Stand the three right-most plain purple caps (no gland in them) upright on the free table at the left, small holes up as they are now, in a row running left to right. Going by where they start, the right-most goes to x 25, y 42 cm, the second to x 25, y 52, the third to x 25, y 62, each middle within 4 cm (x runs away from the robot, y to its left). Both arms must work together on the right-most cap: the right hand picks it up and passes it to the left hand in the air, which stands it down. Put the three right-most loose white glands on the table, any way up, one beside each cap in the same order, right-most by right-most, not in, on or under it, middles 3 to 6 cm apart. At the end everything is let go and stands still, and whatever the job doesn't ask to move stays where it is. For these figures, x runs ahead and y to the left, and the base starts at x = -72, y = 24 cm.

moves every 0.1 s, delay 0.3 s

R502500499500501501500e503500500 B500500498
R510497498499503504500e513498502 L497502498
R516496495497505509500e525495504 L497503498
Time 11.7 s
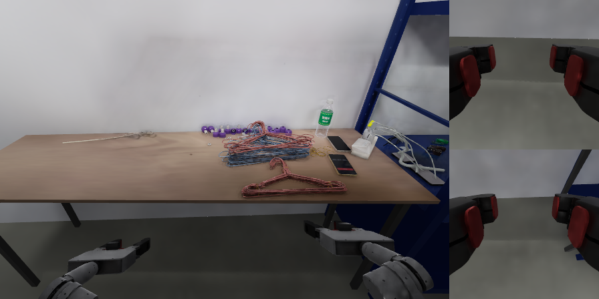C532 R600684398501563578600500498106e609634246 L395709395500567575600501499106e388636244 E500530

R522496491496507513500e537491505 L498502499
R523493487495509515500e544487504 L499502499
R523493482493509515500e548483505 L499501499
R520492477491509515500e548479504
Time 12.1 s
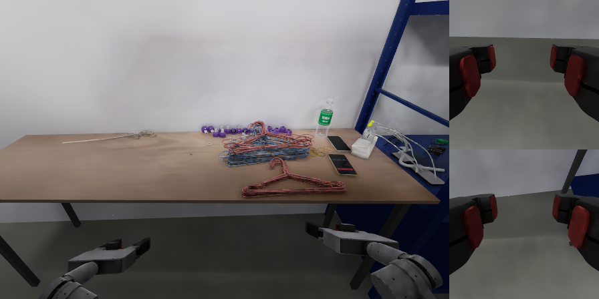C532 R604684395498566575599513491106e617632247 L395709395500567575600501499106e388636244 E500530

R519492472490509514500e546476502
R515493471491508512500e542475499
R513495471491507510500e535477497
R510495476493506507500e526481498
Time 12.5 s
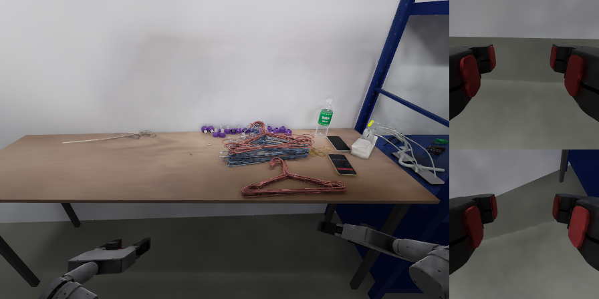C532 R611682387493573568593530477106e633626248 L395709395500567575600501499106e389636244 E500530

R507496486496504504500e516488499
R504497495e506495500
R502497500
R502498502
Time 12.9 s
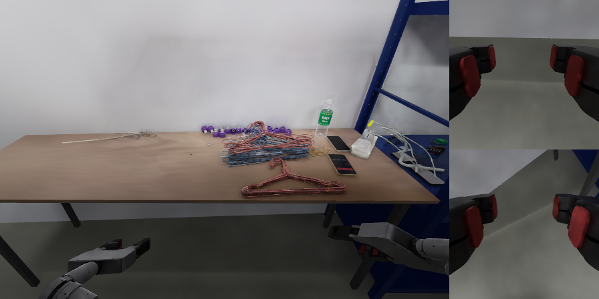C532 R616681375489579560585539464106e646618247 L395709395500567575600501499106e389636244 E500530

R502498502
R502497502
R502497502
R501498501
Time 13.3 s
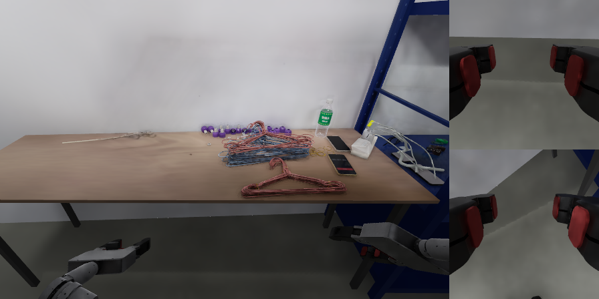C532 R616681375489580559585539464106e648616247 L395709395500567575600501499106e389636244 E500530

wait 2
R502499500e502498502
R506496497498502501500e508492504
R512491492495505503500e515484508
R521485487493508504500e522476510
R528482480492511504500e526469508
R535478472490515504500e529462506
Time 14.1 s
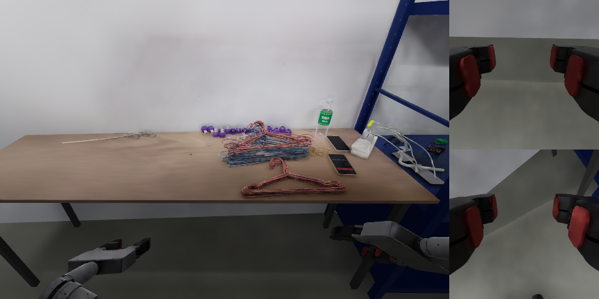C532 R618679373489581557583539460106e651613249 L395709395500567575600501499106e389636244 E500530

R541477462488518504500e530456503
R546474453487521504500e530451497
R549472442486524504500e528448490
R549470432485526504500e524448483
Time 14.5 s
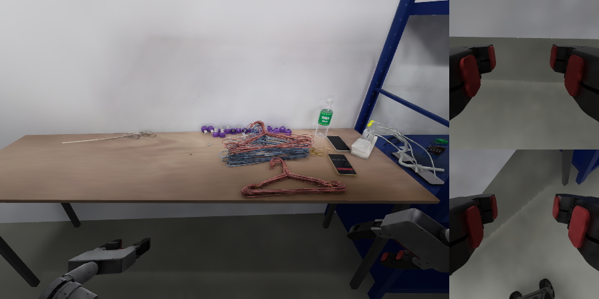C532 R632670362494588547569537438106e662598250 L395709395500567575600501499106e389636244 E500530

R546470423486528504500e519451475
R540470418487530504500e514455468
R531472415487529504500e509460466
R522474417488528504500e505466465
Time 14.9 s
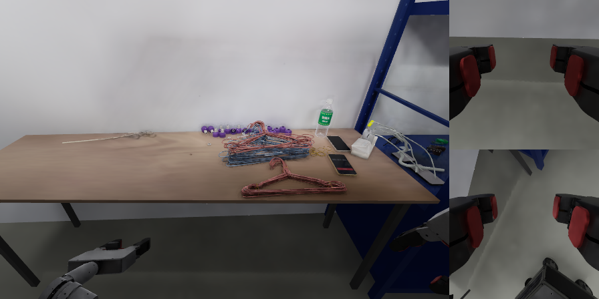C532 R651658335502596529538526411106e672578244 L395709395500567575600501499106e389636244 E500530

R513477422489526505500e501473465
R505481431491523504500e498479467
R500485444493519504500e497486472
R497490459495514503500e497491479
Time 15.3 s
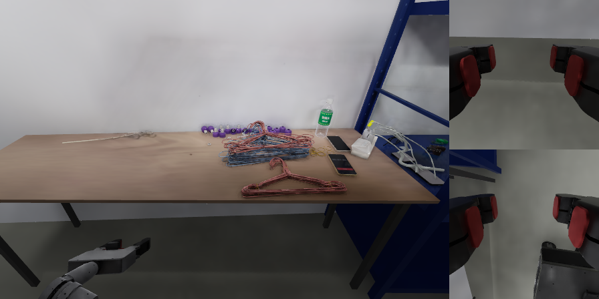C532 R660649305504599511502511401106e675565233 L395709395500567575600501499106e389636244 E500530

R498494476497508502500e498495488
R499498490498503501500e499498496
R500500498
hold
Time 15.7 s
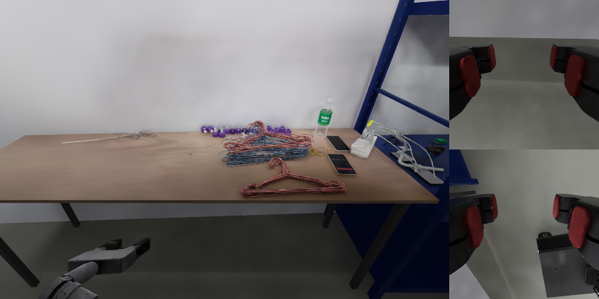C532 R661643282501600500476501403106e674559222 L395709395500567575600501499106e389636244 E500530

hold
hold
L499500501e499500502
L497501502498500499500e497499508
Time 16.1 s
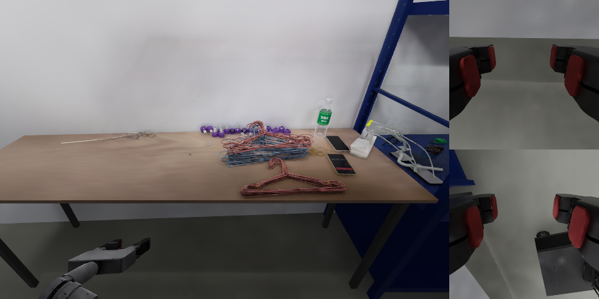C532 R660643282500600499476499403106e674559221 L395709395500567575600501499106e388636245 E500530

L494500503495499499500e494498516
L494499504493499498500e490496524
L496497504492501497500e488494529
L501494502490502496500e486491533
L506489500489504495500e484487538
L511482496488507494500e483484540
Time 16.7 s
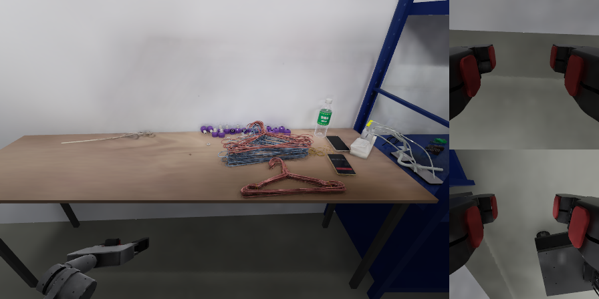C532 R660643282500600499476499403106e674559221 L394710396502573568600498499106e385634253 E500530

L518475491487509494500e482480542
L523468486488511494500e481477541
L526461481489514494500e482474538
L527456474489516494500e482472536
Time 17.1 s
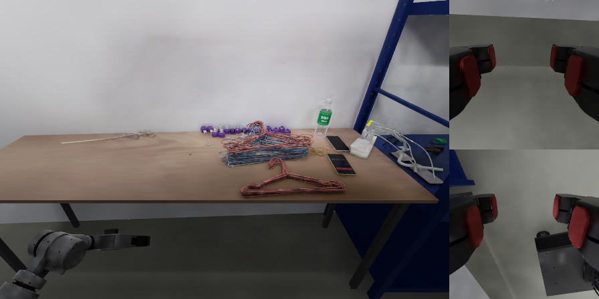C532 R660643282500600499476499403106e674559221 L397704394513584553599490492106e378628268 E500530

L524452471491517495500e483470534
L521451467492518496500e484471529
L517453465493518497500e486471525
L512456468495517498500e488474520
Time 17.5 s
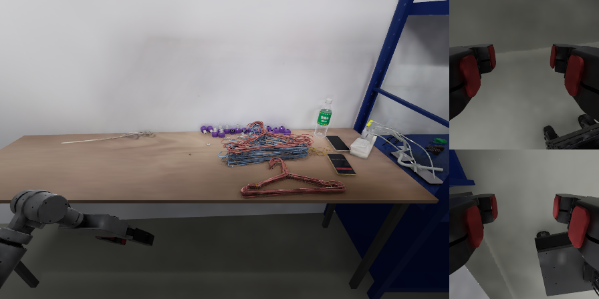C532 R660643282500600499476499403106e674559221 L408686384530589535594480473106e371617283 E500530

L508464472496514499500e490479515
L504473478498510499500e492484510
L501484487499506499500e495492505
L500495495e499496502
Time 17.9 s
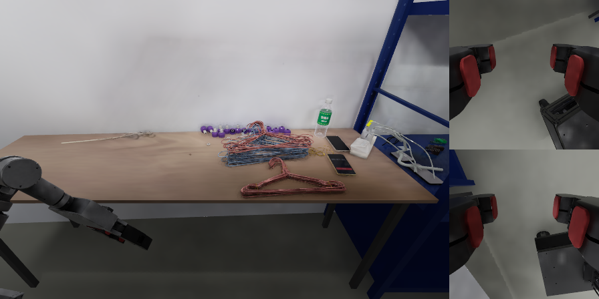C532 R660643282500600499476499403106e674559221 L414669370539590520584474453106e366608291 E500530

hold
hold
hold
hold
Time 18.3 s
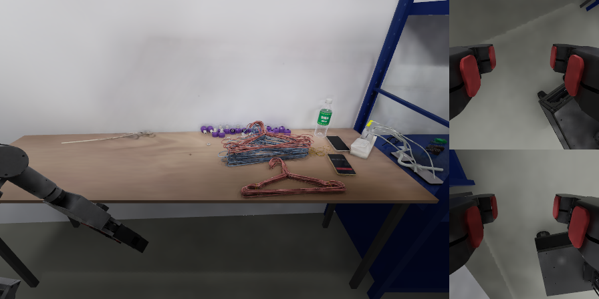C532 R660643282500600499476499403106e674559221 L414665367540590516582473449106e365605293 E500530

L504495499500502499500e500497502
L514482498502508497500e499490508
L527463497504515494500e498481514
L537445493506522491500e497471519
L544427488509528489500e496463522
L545414481511531487500e496456522
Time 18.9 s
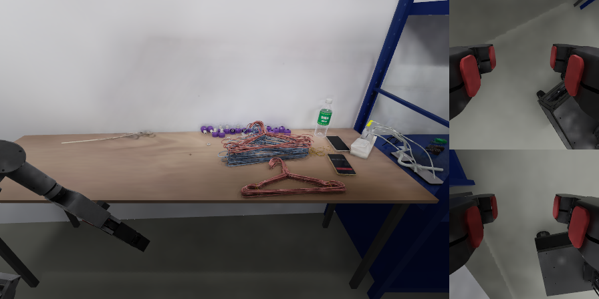C532 R660643282500600499476499403106e674559221 L420658366546588514574471439106e364600297 E500530

L543405473513533486500e495453520
L539401465515533486500e495451516
L532402460517532485500e495453512
L524410458516529486500e496457508
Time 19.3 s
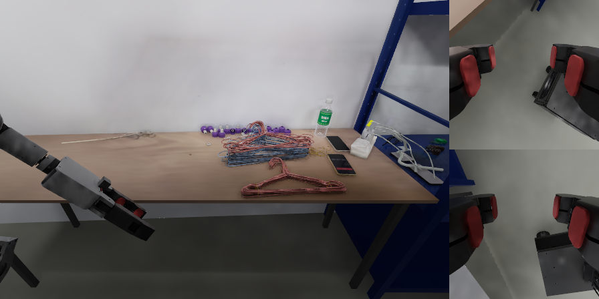C532 R660643282500600499476499403106e674559221 L437624358565576502535473411106e363584304 E500530

L517423459514525488500e497462505
L511441466512519491500e497470502
L505465479507511495500e498482501
L502487492503504498500e500493500
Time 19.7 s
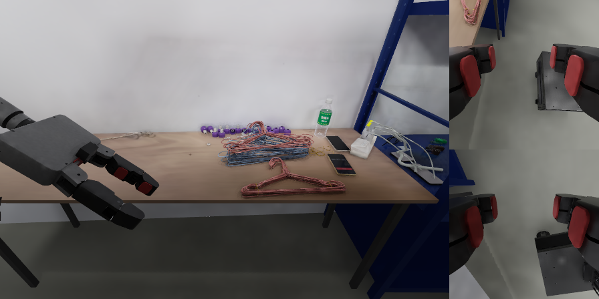C532 R660643282500600499476499403106e674559221 L448587341576563488491492401106e361568308 E500530

L500498499
hold
hold
hold
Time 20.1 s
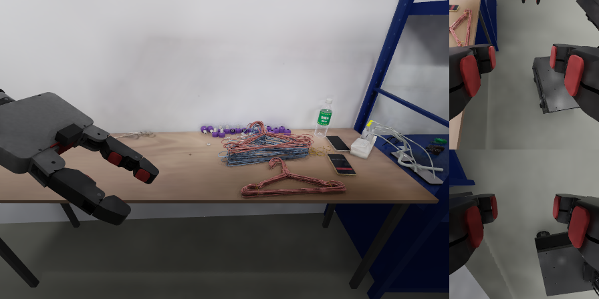C532 R660643282500600499476499403106e674559221 L449578336578561484481499402106e361561309 E500530

R500494500 L500494500
R500488500 L500488500
R500486500 L500485500
R500486500 L500486500
R500484500 L500485499
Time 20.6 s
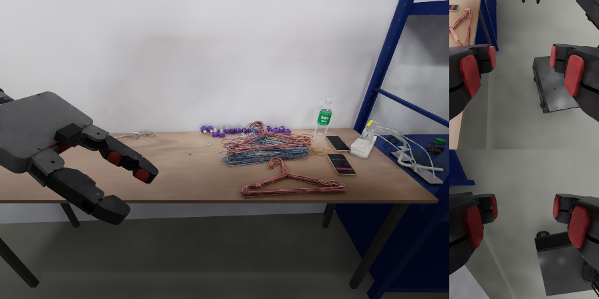C532 R660641282501600499476500403106e674559223 L449576336578561485481499402106e361560309 E500530

R499484500 L500485499
R499485500e501480496 L500485500
R500485500e500479495 L500484500
R500485500 L500484500
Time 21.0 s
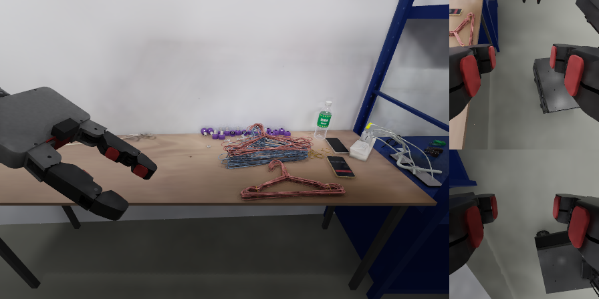C532 R666643290501600500479500402106e681564233 L453578338578561487485499401106e365562308 E500530

R500485500 L500485500
R500485499e500479495 L500485500e496481499
R500484500e500477494 L500484500e495479498
R500484500 L500484500
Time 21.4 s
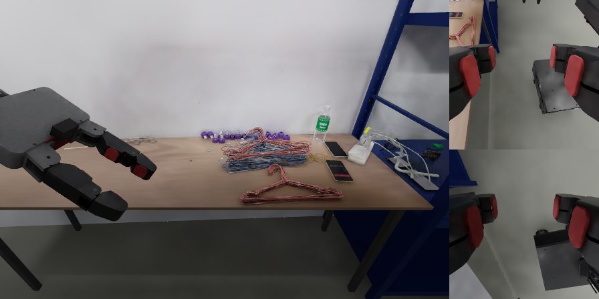C532 R660642280500600499477499403106e675563222 L449577333578561485482499402106e361561306 E500530

R500485500 L500485500
R500486501e500478494 L500485501e497481499
R500484500e500476493 L500484500e496479498
R500484499 L500484500
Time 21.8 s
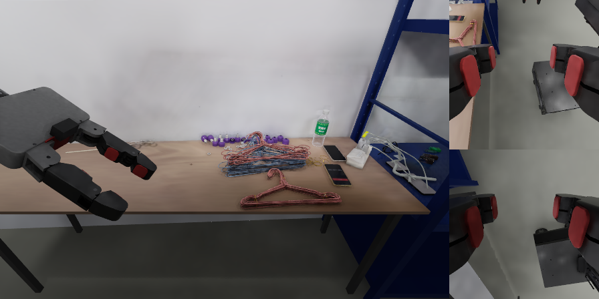C532 R660639281500600500477500403106e675560224 L449574335578561485482500402106e361558307 E500530

R500485499 L500485500
R500486500e500479495 L499485501e498481499
R500484500e500477495 L500484500e496480498
R500484500 L501484500
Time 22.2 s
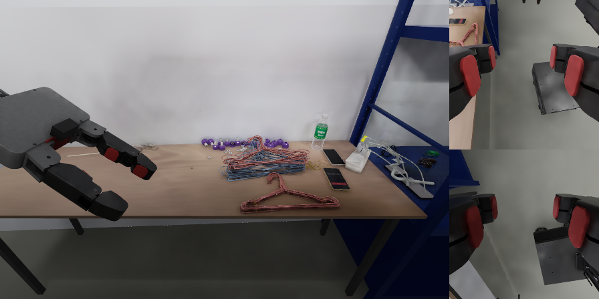C532 R662644284500600499477500403106e677565227 L450579336578561486482500402106e362563308 E500530

R500485500 L500485500
R500492500e500484494 L500491500e497487499
R500490500e500482494 L500490500e495485498
R500487500 L500487500
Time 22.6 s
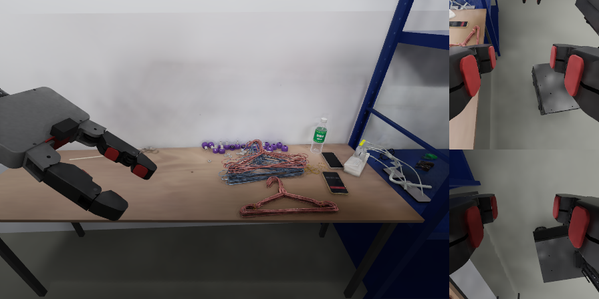C532 R661642283500600500476500403106e676563225 L450577337578561485481499402106e362561309 E500530

R500484500 L500485500
R500486500e500478494 L500485501e498481499
R500484500e500475493 L500484500e495479498
R500484499 L500484500
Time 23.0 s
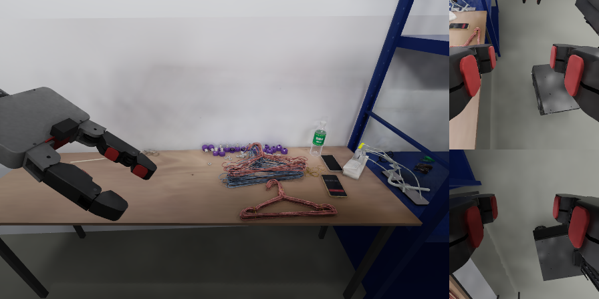C532 R660641282500600499477499403106e675562224 L450576336578560485481499402106e361560309 E500530

R500485499 L500485500
R500486501e500479495 L499486501e498481499
R500485500e500476493 L500484500e496479498
R500484500 L500484500
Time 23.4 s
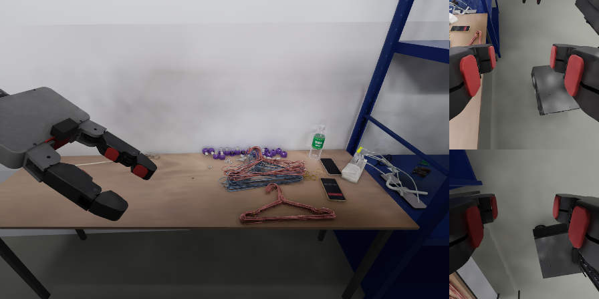C532 R658640283500600499477500403106e673561226 L447574337578561485481500402106e359558310 E500530

R500484500 L500484500
R500485501e500477493 L500486500e498480499
R501484500e499475493 L500484500e495479498
R500485499 L500484500
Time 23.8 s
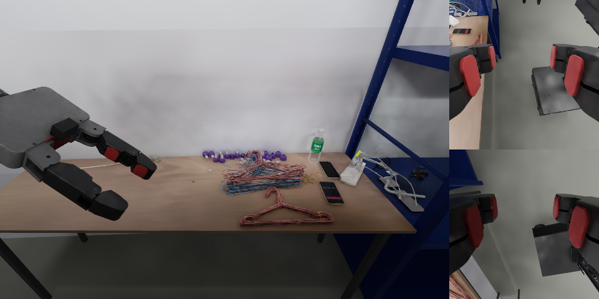C532 R659647286500600500477500403106e675568229 L448582339578561485482499402106e360566311 E500530

R500485499 L500484500
R500486500e500479495 L500485501e498481499
R500484500e500477495 L500484500e496480498
R500484500 L500484500
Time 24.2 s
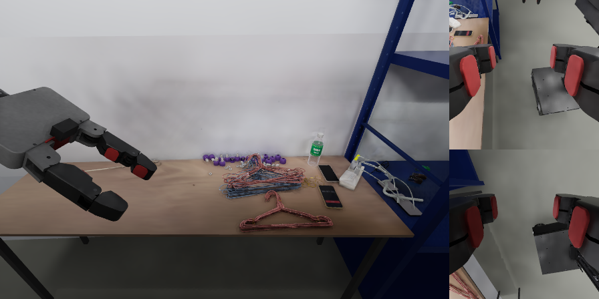C531 R662641284500600500476500403106e678562227 L452576338578561485482499402106e363560310 E500530

R500484500 L500485500
R499486501e501505512 L500487499500499499500e503495501
R500491500 L500492499
R500497500 L500498500
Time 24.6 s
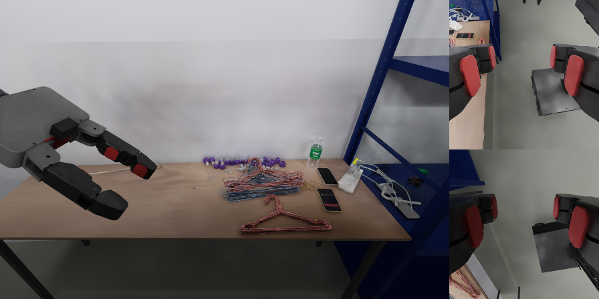C532 R660642281500600499476499403106e675565224 L450577336578560485481499402106e361562309 E500530

hold
hold
hold
hold
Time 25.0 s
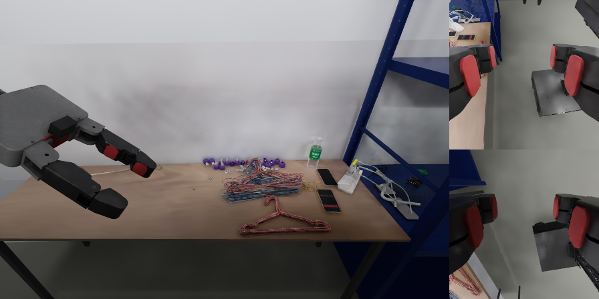C532 R663641283501600499476500403106e677567230 L452576338579560485482500402106e364562311 E500530

B505501502
B510502504
B515503504
B518504506
B520505507
B520505507
B520505507
B520505507
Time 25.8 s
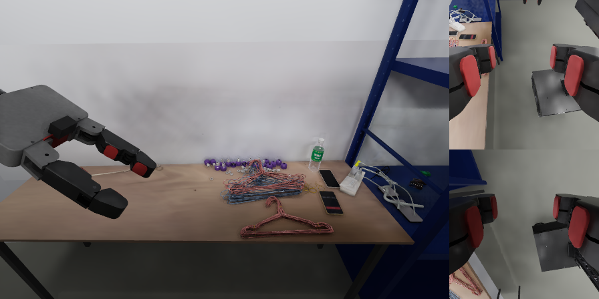C532 R661641286501600499477500403106e676568232 L449577338579560486483500401106e362563310 E500530

B520505507
B520505507
B520505507
B520506507
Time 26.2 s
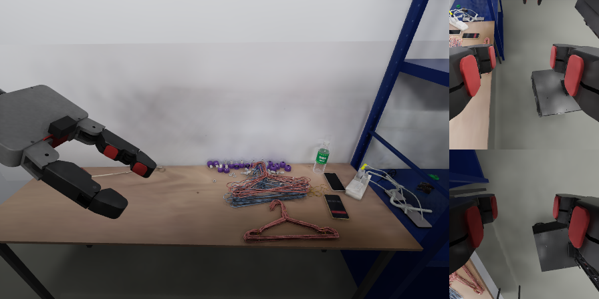C532 R665640288501600499478500403106e681566234 L453575339579560487484500401106e366561311 E500530

B520506506
B520506507
B520505507
B520505507
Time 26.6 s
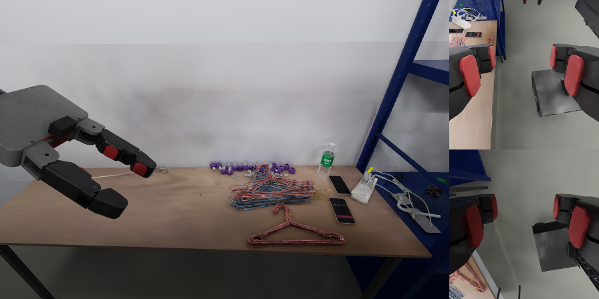C531 R659645281501600499476500403106e674572227 L449581337579560485481500402106e361567311 E500530

B520505507
B520505507
B520505507
B521505507
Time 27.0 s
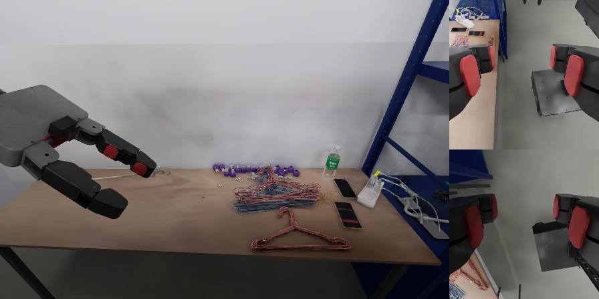C532 R660642286501600499476500403106e675568232 L449577341579560485482500402106e362563314 E500530

B521505507
B521505507
B520505507
B520505507
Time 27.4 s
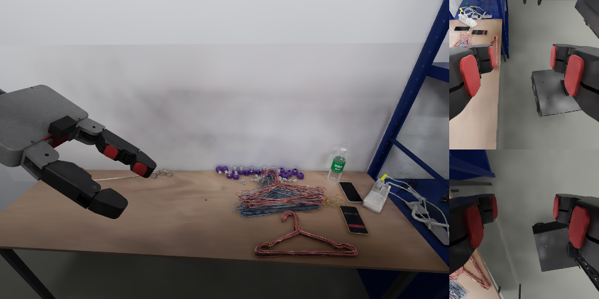C533 R659642285501600499477500403106e675569231 L448577338579560486483500401106e361563310 E500530

B520505507
B520505507
B520505506
B520505506
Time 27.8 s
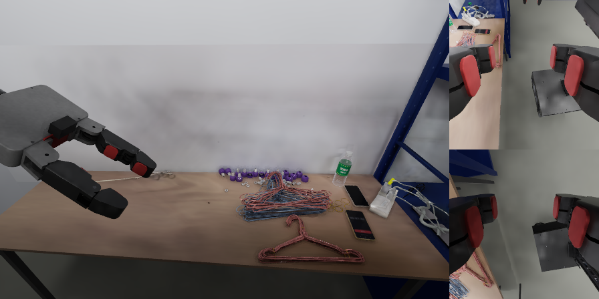C533 R662642285501600499478500402106e678569232 L450577335579560487484500401106e363563307 E500530

B520505507
B520505507
B520505507
B520505507
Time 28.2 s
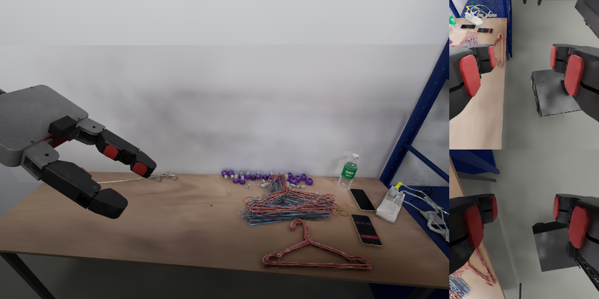C532 R661641288501600499476500403106e676568234 L450576342579560485482500402106e362562316 E500530

B520505507
B520505507
B520505507
B520505507
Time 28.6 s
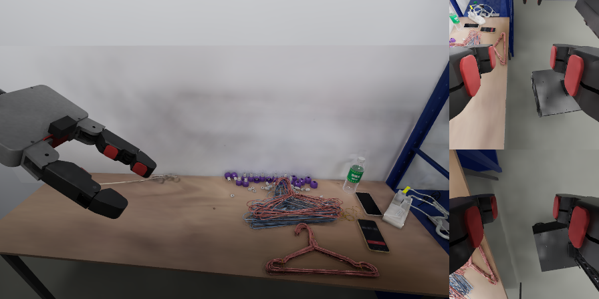C532 R658645278501600499475500403106e673571224 L448580334579560485481500402106e360566308 E500530

B521505507
B521505507
B521505507
B520505507
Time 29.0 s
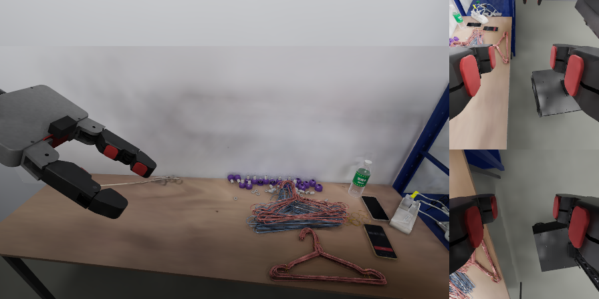C531 R661641286501600499476500403106e676568232 L450577340579560486482500402106e363563313 E500530

B520505507
B520505507
B520505507
B520505507
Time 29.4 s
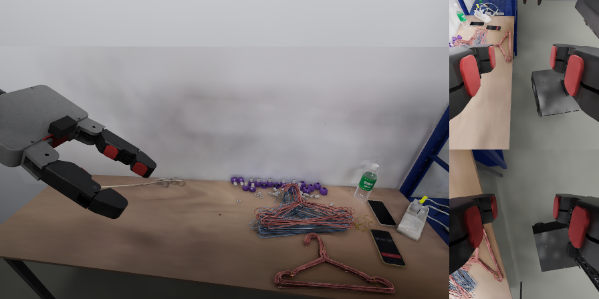C532 R661641283501600499476500403106e676568230 L450577338579560485482500402106e363563312 E500530

B520505507
B520505507
B520505506
B520505507
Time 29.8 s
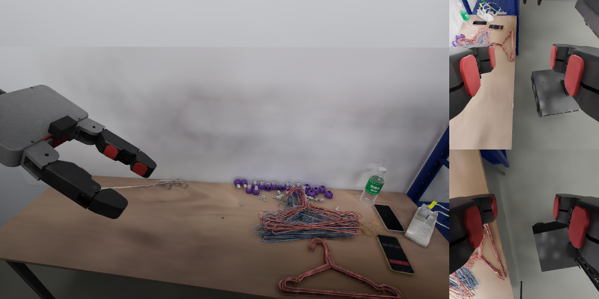C532 R664639283501600499476500403106e679566229 L453575337579560485482500402106e366561310 E500530

B520505507
B520505507
B520505507
B520505507
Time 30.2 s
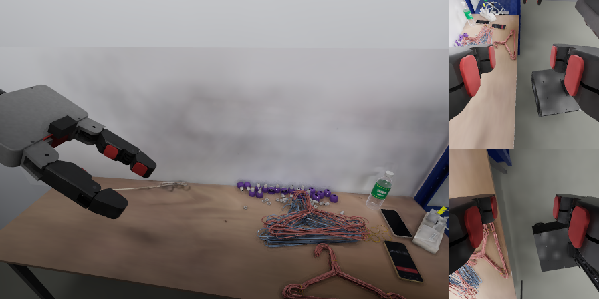C532 R660641285501600499477500403106e676568231 L449577338579560486483500401106e362563311 E500530

B521505507
B521505507
B521505507
B521505507
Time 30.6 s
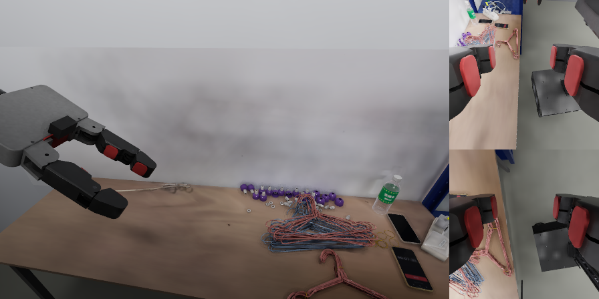C532 R659643286501600499476500403106e674569232 L448578340579560486482500402106e361564313 E500530

B520505507
B520505507
B520505507
B520505507
